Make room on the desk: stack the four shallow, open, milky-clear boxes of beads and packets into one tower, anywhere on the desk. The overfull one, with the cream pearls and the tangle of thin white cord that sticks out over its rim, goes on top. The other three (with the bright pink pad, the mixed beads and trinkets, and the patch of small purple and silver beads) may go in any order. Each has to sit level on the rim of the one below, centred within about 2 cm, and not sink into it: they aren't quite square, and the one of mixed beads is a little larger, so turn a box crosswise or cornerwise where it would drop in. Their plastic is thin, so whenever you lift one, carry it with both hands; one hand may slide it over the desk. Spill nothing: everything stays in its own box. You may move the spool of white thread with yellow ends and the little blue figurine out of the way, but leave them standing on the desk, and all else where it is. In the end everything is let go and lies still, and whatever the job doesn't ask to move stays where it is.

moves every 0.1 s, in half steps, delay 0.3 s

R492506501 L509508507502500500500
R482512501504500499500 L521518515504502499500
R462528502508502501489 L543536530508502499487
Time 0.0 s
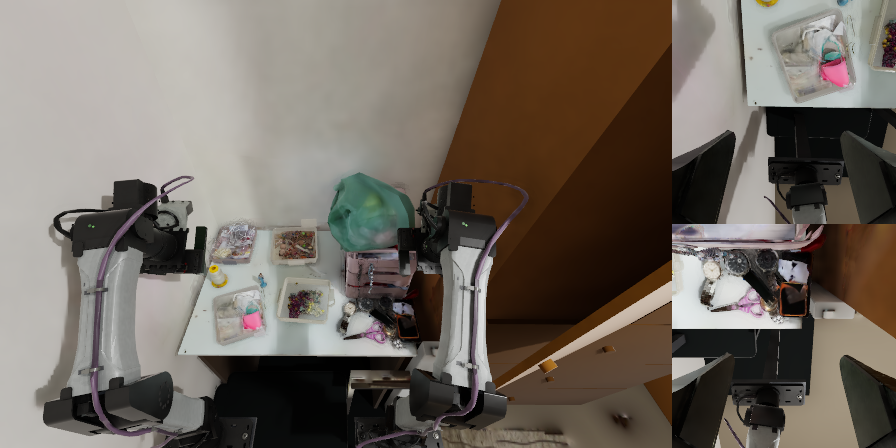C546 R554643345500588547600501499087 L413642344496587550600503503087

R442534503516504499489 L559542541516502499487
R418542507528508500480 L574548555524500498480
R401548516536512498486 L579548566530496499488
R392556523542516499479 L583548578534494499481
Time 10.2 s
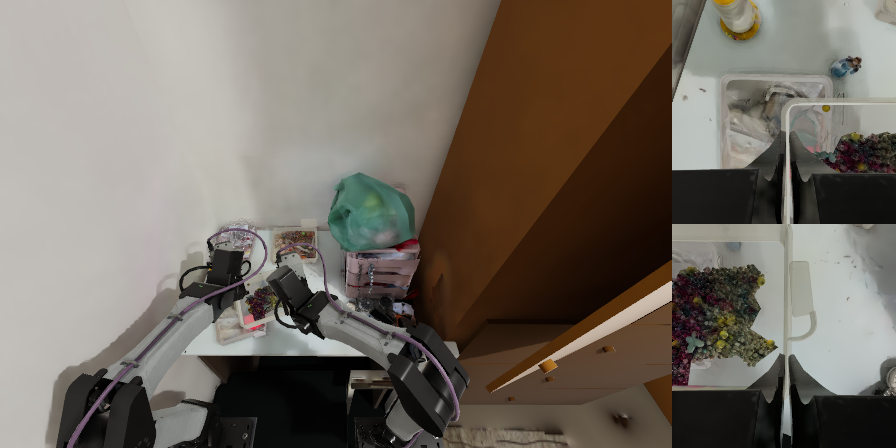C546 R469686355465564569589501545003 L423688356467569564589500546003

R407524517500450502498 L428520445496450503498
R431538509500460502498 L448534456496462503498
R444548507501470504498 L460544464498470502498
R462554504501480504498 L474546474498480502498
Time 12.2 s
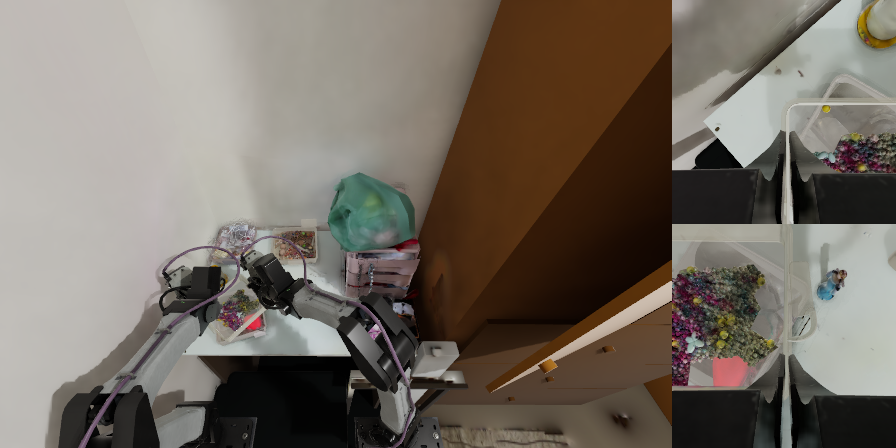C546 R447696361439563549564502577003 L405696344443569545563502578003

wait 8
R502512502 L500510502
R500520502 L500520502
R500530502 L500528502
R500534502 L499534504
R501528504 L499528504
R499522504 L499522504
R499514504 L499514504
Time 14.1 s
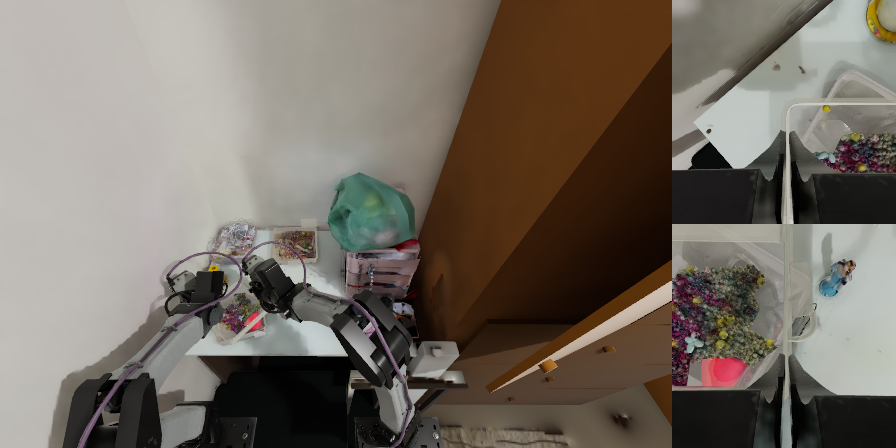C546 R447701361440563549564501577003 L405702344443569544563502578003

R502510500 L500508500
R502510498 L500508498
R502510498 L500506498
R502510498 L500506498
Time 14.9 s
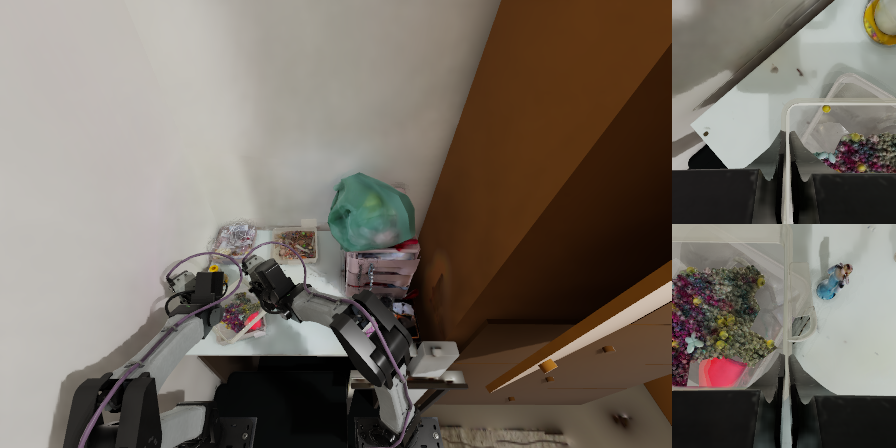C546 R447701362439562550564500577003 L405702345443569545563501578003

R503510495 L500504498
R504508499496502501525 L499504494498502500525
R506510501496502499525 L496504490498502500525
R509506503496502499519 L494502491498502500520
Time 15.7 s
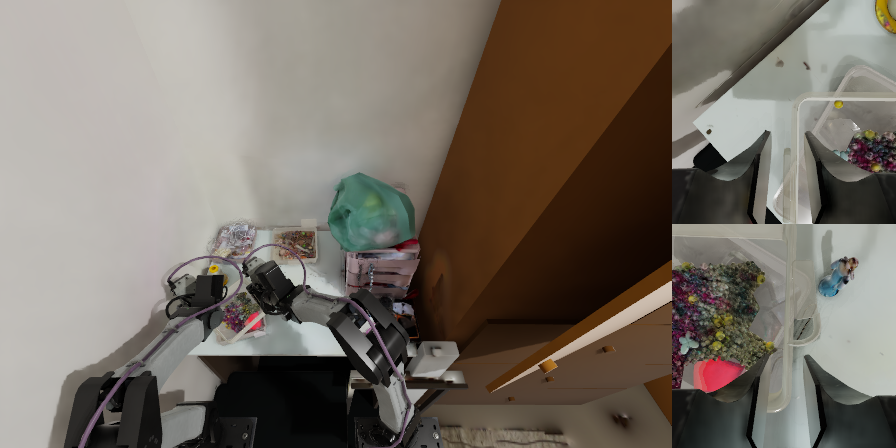C546 R447704362440563549564501577027 L405705343443570543563503577027

R503442506 L497434505
R503416508 L500408510
R504392512498506502500 L501386518508504501500
R528392512501520506500 L517406546506518499500
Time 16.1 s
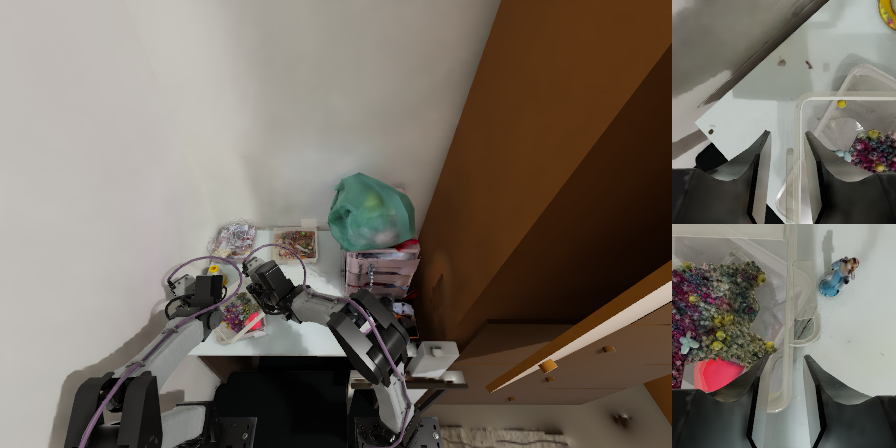C546 R447704361440563549564501577027 L405704342444571543564504577027

R558402509503536506500 L537434565502534500500
R600416504503558506500 L560460600498554498500
R630428506503576504500 L577470628496570499500
R649442507502588502494 L590462656502578498500
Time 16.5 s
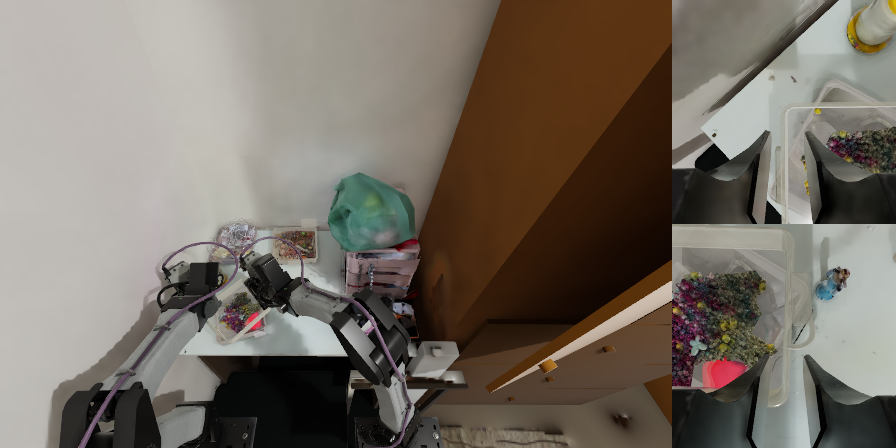C546 R448697362442565550566502575027 L405692349446569548568501574027

R653444510504594501494 L594450669510582496500
R641448510504588501495 L596450673514578496500
R631450508505580503500 L596454671514574496500
R608454505507566503500 L595460663512562496500
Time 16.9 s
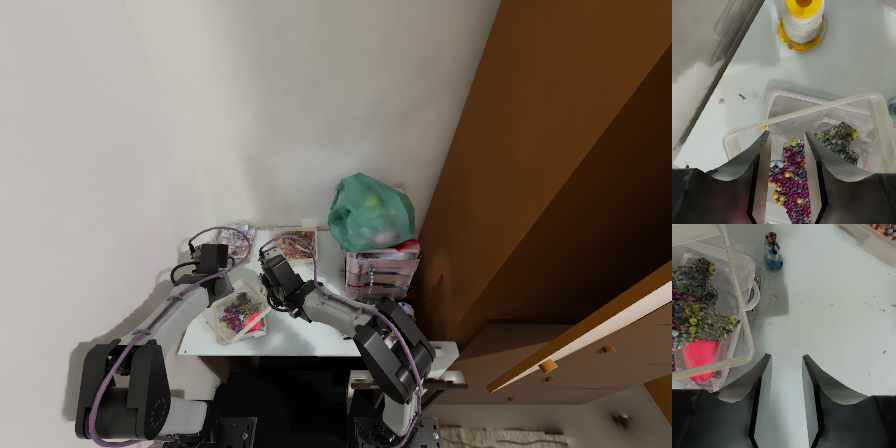C546 R465693361462565566587501549021 L416694367465575557588505547027

R593458499506554501500 L594464655512552496500
R566458498506538501500 L589470642512536498495
R548460498506526501500 L584478631510524498495
R538460498506518501500 L572484608506514499495
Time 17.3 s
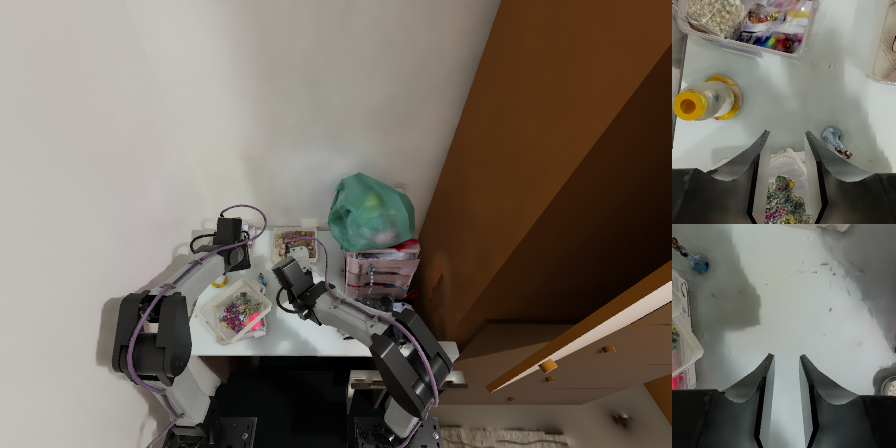C546 R479691362484565574598501521020 L427694392485574565598503519027

R532460497506514501500 L561488590504508497500
R530460497506514501500 L547500563
R530458497506512501500 L538512547
R524462498506510501500 L528522526
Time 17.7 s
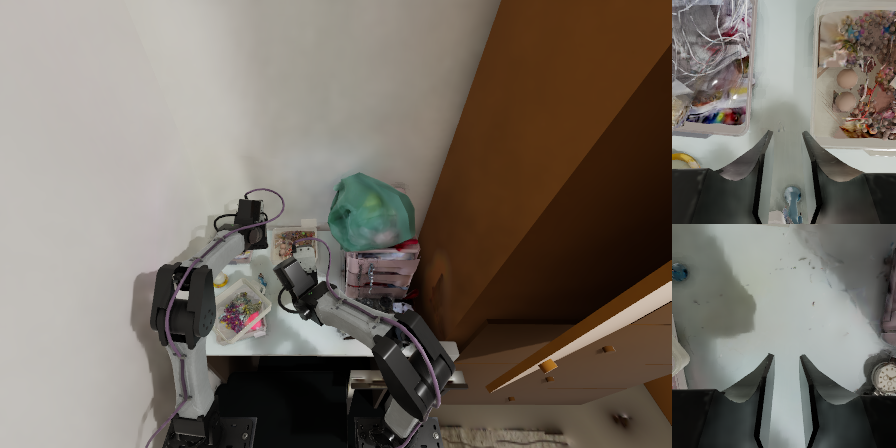C546 R481691362488565575599501515020 L437695411492572569599502510021

R516472499504506501500 L523524517
R506488501 L521504515506500497500
L519490515508500497500
L518488513508500497500
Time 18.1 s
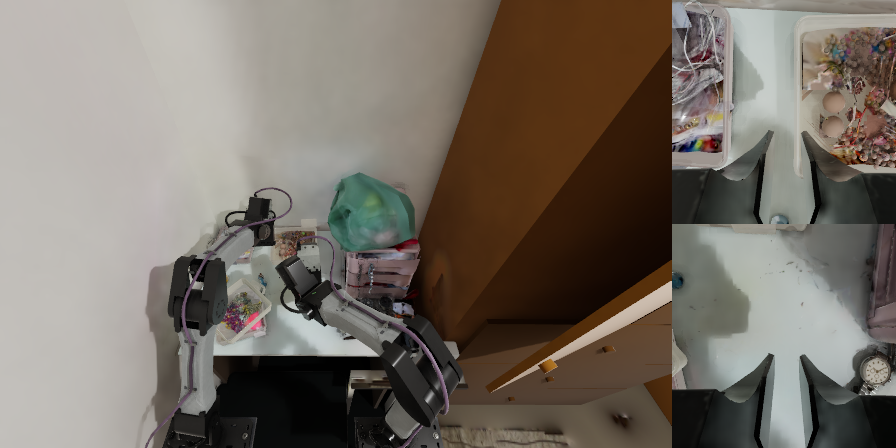C546 R485686362492563578600501510020 L440702415492574567600503508021

R494498503 L518490509506500497500
R494498503 L517490507
R494496503 L517492507
R494498503 L515492508
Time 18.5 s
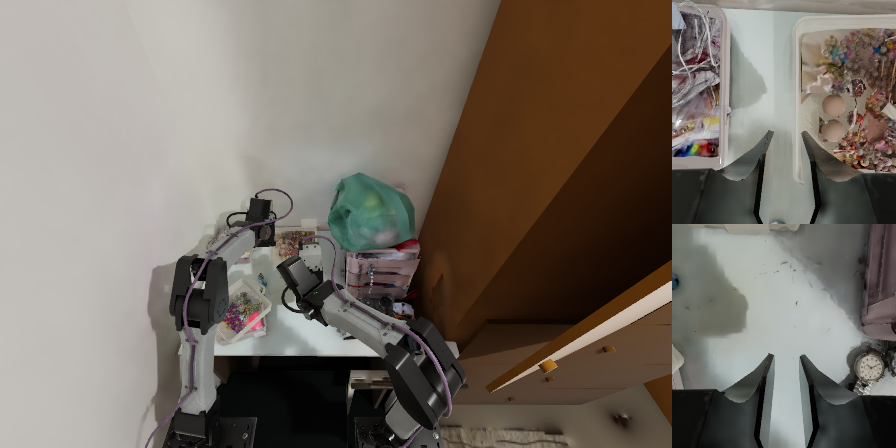C546 R485686362493563577600500509020 L440702416492573568600503508021

R494498503 L509492507
R494498503 L503494506
R494498503 L499494504
R494498503 L499494504
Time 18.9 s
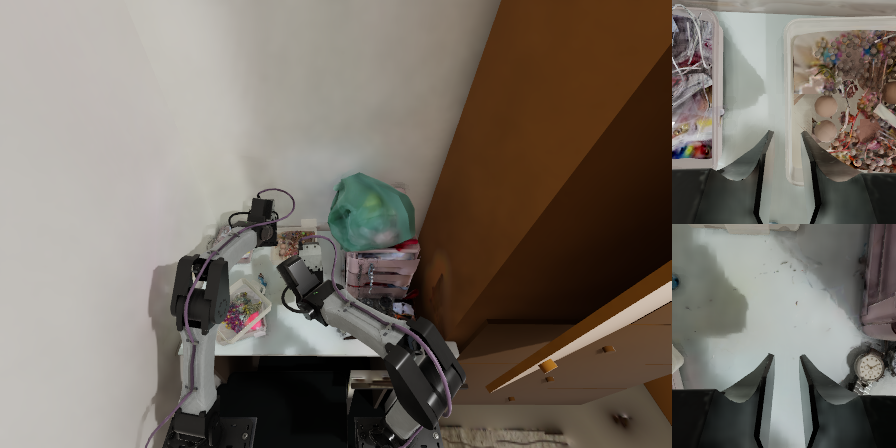C546 R485686362493563577600500509020 L442702417494572569600502507021

R494496503 L499494504
R494498503 L499494504
R496498503 L499494504
L499494504
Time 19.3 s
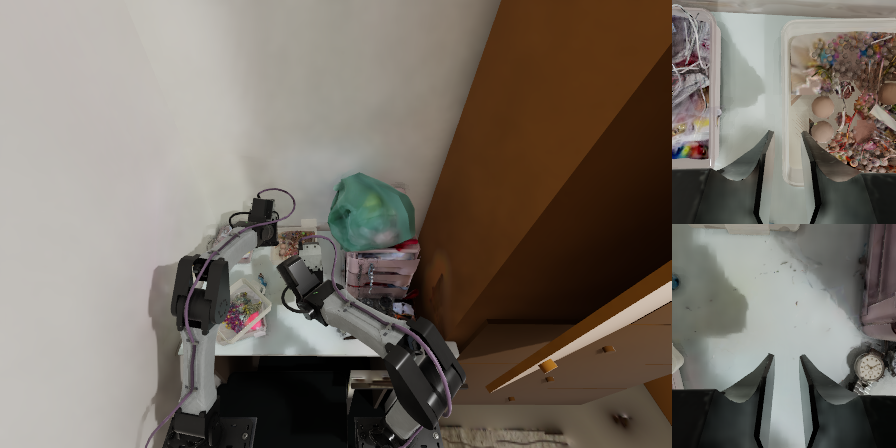C546 R485686362493563577600501509020 L442701417494572569600501508021

L499494504
L499494504
L498496502
hold
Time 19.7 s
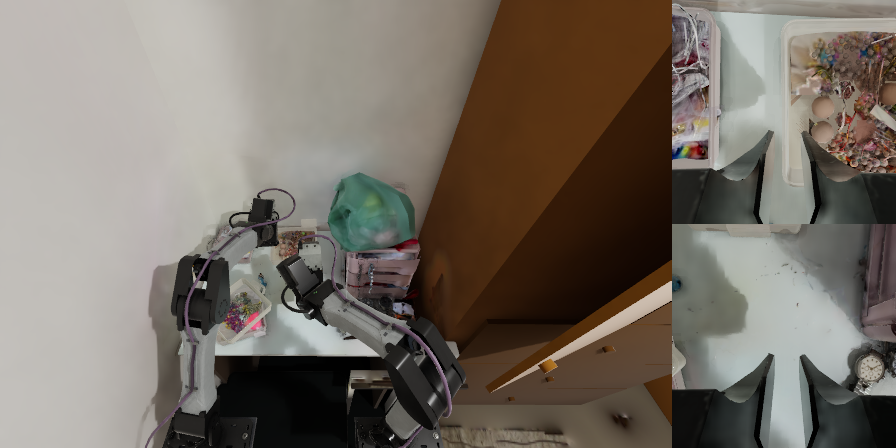C546 R485686362492563577600501509020 L443701417494572569600501508021

hold
hold
L496508499
L494516499
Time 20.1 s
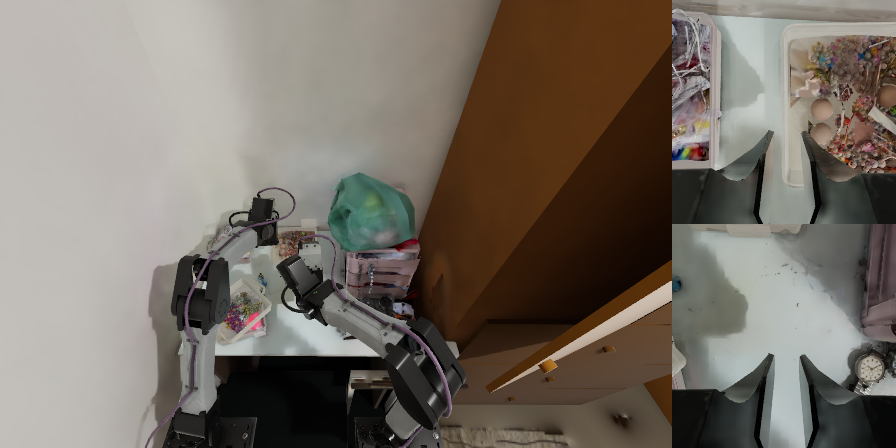C546 R485685362492563578600501509020 L443701417494572569600501508021

L492530499
L491546497
L493558491
L494568487494502501500
L494558487
L496546488
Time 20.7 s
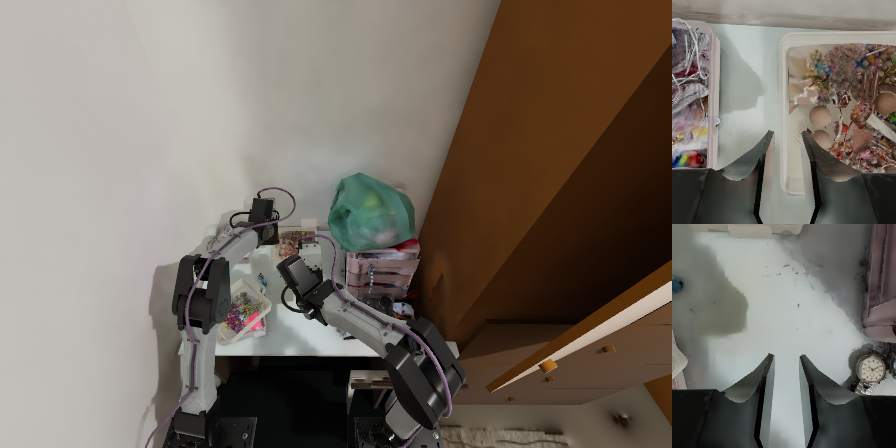C546 R485685362492563578600501509020 L443702419494570571600500508021

L496532490
L496524488
L496524486
L496524485494502501500
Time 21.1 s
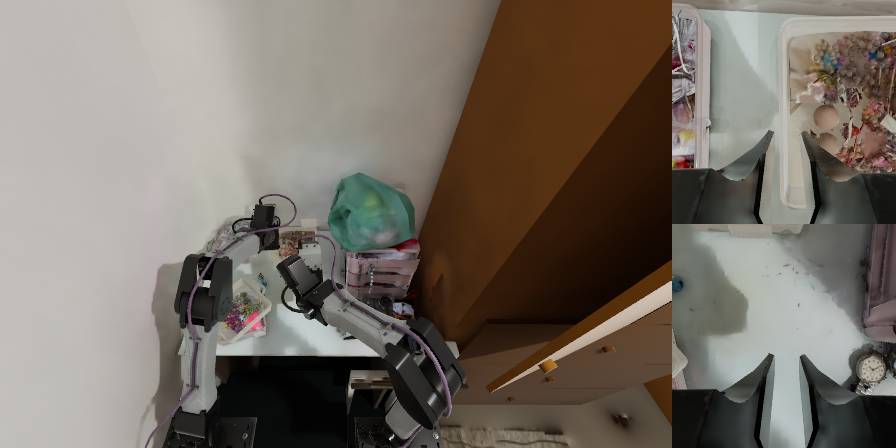C546 R485686362492563577600501509020 L443708419494571571600500508021

L496526485494502501500
L496526485494502501500
L496522486494502501500
L497510492
